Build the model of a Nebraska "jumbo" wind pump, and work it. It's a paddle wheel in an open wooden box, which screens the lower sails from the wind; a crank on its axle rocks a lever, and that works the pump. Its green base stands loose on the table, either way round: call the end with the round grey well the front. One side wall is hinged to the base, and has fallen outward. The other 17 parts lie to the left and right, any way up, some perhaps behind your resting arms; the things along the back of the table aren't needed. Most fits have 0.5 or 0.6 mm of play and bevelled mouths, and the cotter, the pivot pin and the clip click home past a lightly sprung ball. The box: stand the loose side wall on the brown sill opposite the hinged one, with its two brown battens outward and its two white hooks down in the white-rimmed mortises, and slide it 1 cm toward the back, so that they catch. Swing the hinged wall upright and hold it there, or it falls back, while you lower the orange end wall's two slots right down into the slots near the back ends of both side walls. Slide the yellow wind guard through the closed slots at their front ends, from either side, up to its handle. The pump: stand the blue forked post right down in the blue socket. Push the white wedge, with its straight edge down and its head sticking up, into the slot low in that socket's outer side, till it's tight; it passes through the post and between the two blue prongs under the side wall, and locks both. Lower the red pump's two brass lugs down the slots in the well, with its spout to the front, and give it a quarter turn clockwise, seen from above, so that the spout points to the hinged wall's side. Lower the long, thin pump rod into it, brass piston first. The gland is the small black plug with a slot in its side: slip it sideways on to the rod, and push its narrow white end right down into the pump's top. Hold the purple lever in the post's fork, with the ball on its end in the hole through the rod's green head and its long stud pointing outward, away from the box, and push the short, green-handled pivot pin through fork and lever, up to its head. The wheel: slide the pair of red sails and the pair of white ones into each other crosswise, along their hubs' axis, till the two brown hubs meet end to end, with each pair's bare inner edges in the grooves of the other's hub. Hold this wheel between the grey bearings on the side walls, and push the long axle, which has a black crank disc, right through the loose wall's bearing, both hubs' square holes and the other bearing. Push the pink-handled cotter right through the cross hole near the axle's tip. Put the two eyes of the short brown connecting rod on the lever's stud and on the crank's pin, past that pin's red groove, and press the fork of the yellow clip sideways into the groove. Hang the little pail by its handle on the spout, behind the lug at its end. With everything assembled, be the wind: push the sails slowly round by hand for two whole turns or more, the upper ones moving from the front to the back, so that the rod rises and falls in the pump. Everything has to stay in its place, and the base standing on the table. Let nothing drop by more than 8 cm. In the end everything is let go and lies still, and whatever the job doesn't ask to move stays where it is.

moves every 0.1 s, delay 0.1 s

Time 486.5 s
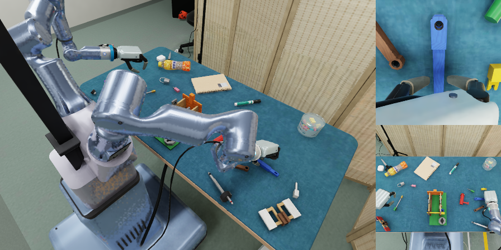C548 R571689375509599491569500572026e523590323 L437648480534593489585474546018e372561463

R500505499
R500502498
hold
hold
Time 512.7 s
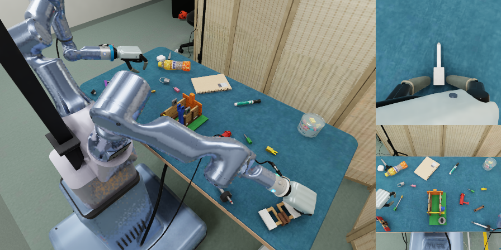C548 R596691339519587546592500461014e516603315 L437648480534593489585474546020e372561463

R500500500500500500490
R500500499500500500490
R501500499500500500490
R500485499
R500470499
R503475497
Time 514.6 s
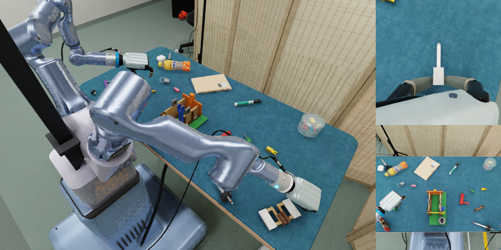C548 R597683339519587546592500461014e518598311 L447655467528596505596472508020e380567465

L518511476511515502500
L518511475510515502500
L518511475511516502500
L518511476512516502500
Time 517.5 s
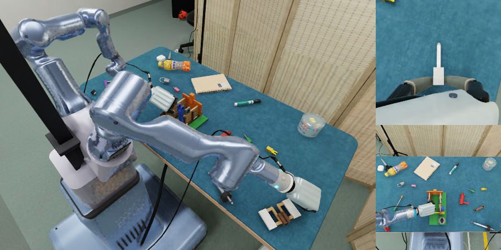C548 R597683339519587546592500461014e518598311 L474677439534587536573500432007e410578458

hold
hold
hold
hold
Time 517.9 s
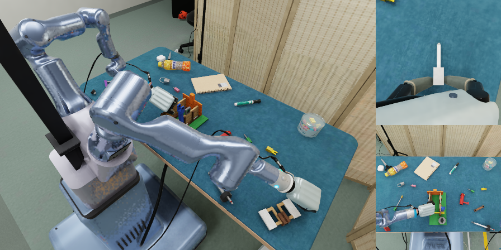C548 R597683339519587546592500461014e518598311 L474677439533587537573501431007e411578458

L504499496
L508499493500499500497
L511499490
L511500488
L511500487
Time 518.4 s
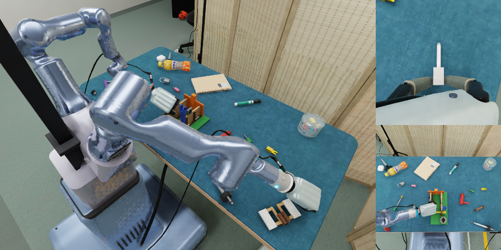C548 R597683339519587546592500461014e518598311 L477677437533586538574502432007e412578457

L500500500500500500497
L500500500
L498500502
hold
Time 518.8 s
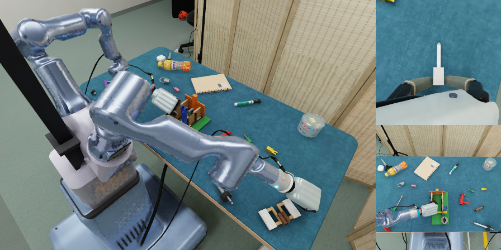C548 R597683339519587546592500461014e518598311 L477677436533587538573502432007e413578457

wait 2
L501499499
L504498497
L504499497
L506498496
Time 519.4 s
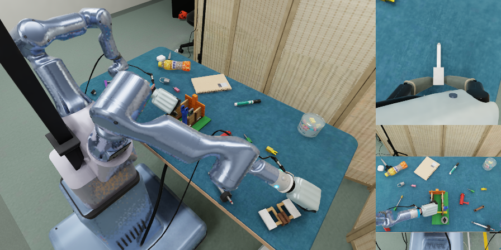C548 R597683339519587546592500461014e518598311 L477677436532586538574503433007e413578457

L507497494
L506497494
L504497495
L503497496
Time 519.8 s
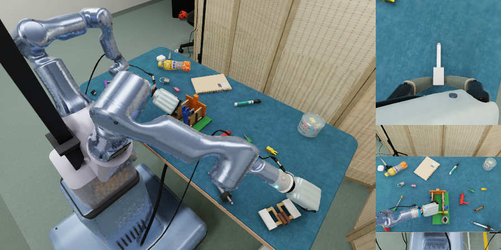C548 R597683339519587546592500461014e518598311 L478677436532587539574503433007e414577456

L503497496
L504497496
L503498496
L503498497
L502498499
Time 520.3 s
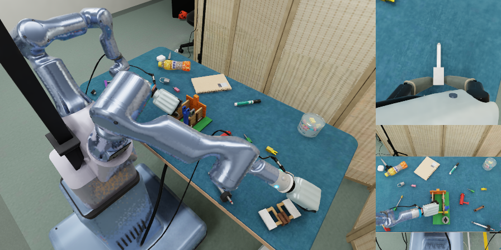C548 R597683339519587546592500461014e518598311 L479677435532587539574503433007e414577456

L502498499
L501498499
hold
hold
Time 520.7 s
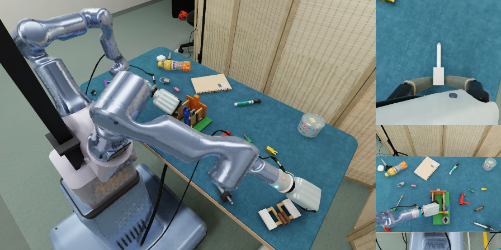C548 R597683339519587546592500461014e518598311 L479676435532587538574502432007e414577456

L504500498
L507500495
L506500496
L504500497
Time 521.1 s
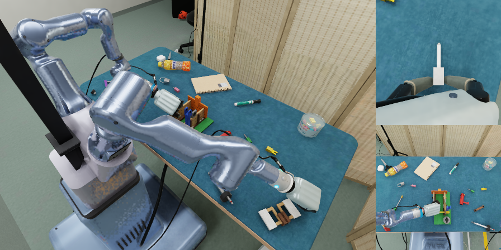C548 R597683339519587546592500461014e518598311 L481676433533586538573502432007e415578456

L504501497
L505501496
L503504497
L500507499
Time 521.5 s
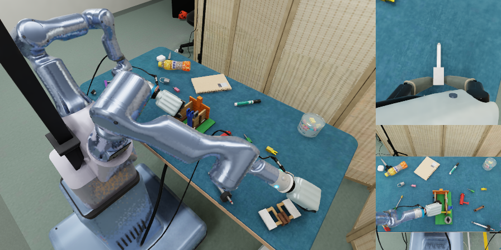C548 R597683339519587546592500461014e518598311 L483676432533586538573502432007e416578455

L499506501
L499504502
L498503502
L497503502
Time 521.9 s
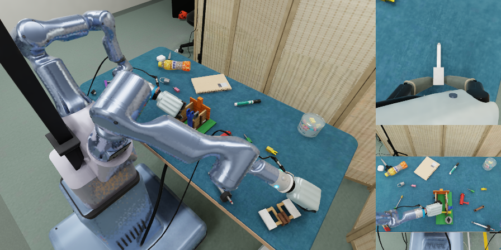C548 R597683339519587546592500461014e519595310 L483677431534586538573501432007e416579455

L497503502
L497504502
L497503502
L497503502
L498503502
L498503502
L498503502
L498503502
L498502502
L498502501
L498502501
L498502501
L498502501
L498502501
L498502501
L498502501
R500477502499497500490 L498502501
R500454504498493500490 L498502501
R503449504497488500490 L498502501
R500460505496484501490 L498502501
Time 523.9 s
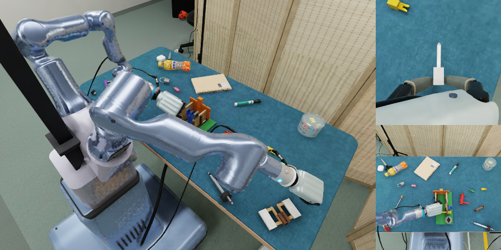C548 R596671342513588545596500471014e520587306 L483677431534586538574501432007e416579455

R491476512497482502490 L498502501
R487484515497482501490 L498502501
R480491518497481502490 L498502501
R477493520498481502490 L498502501
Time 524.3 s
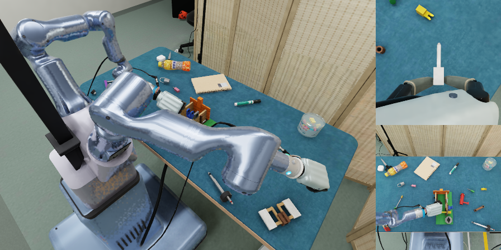C548 R590663349497590543600503500014e520576299 L483677431534586538574501432007e416579455

R473497520498482501490 L498502501
R471500520499483501490 L498502501
R477501515499488501490 L498502501
R477501514499489501490 L498502501
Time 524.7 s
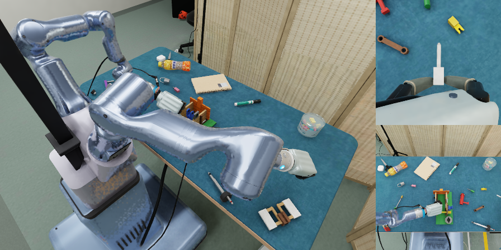C548 R580663356488591541598504519014e519573296 L483677431534586538574501432007e416579455

R473502517500488500490 L498502501
R469503520500487501490 L498502501
R481503511500493501490 L498502501
R481502511500493500490 L498502501
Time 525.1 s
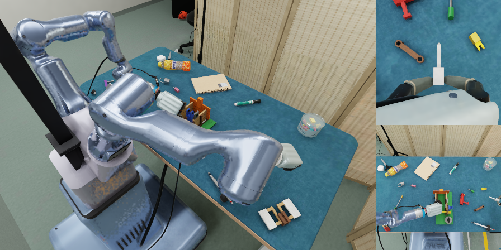C548 R570664363481590538594505534014e518574294 L483677431534586538574501432007e416579455

R475504514500492500490 L498502501
R467505520501489501490 L498502501
R480503512501493501490 L498502501
R480504511501494500490 L498502501
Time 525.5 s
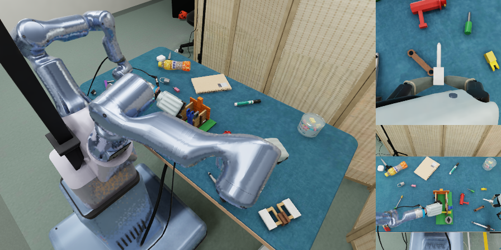C548 R561665369476590537589505544014e517576294 L483677431534586538574501432007e416579455

R474505514501493500490 L498502501
R466506519501491501490 L498502501
R481503511500494500490 L498502501
R481504512501494500490 L498502501
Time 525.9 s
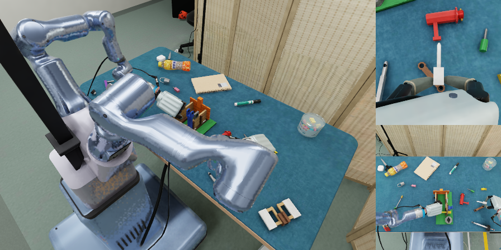C548 R551667374472589535585505553014e517579294 L483677431534586538574501432007e416579455

R475505516501493500490 L498502501
R466508519502492501490 L498502501
R479504512501495500490 L498502501
R480505511501495500490 L498502501
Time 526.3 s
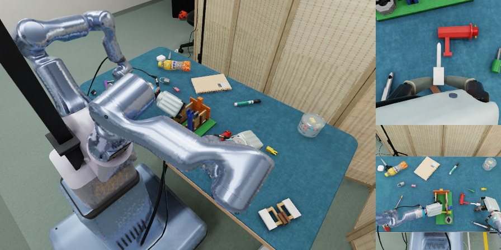C548 R540669380469589534579504561014e516584295 L483677431534586538574501432007e416579455

R476507514502494500490 L498502501
R467510519502492500490 L498502501
R479506512501495500490 L498502501
R480508512502495500490 L498502501
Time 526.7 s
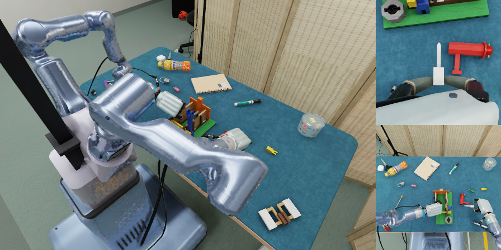C548 R531672386466588533574503567014e515590296 L483677431534586538574501432007e416579455

R476511514502494500490 L498502501
R469516516502494501490 L498502501
R481510511501496500490 L498502501
R486513509501497499490 L498502501
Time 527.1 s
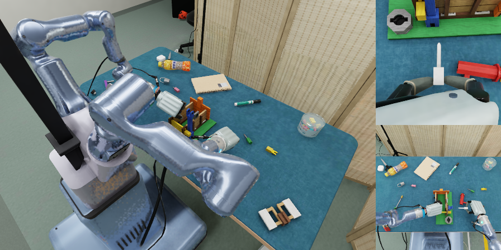C548 R522677390463587533569502572014e513596298 L483677431534586538574501432007e416579455

R489517508501497499490 L498502501
R485519507501497501490 L498502501
R488515506 L498502501
R491512504500498500490 L498502501
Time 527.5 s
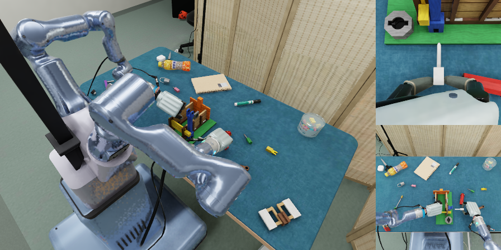C548 R517683393463587532567501575014e511602300 L483677431534586538574501432007e416579455

R494508503 L498502501
R495506504 L498502501
R494504505 L498502501
R495504505 L498502501
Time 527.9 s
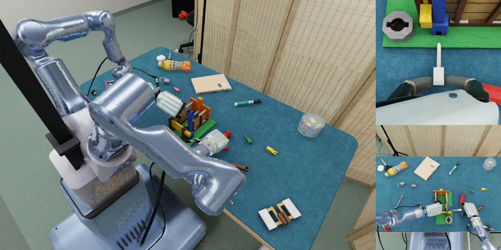C548 R515686395462587532566501575014e510605301 L483677431534586538574501432007e416579455

R496504505 L498502501
R496504505 L498502501
R496503504 L498502501
R498502502 L498502501
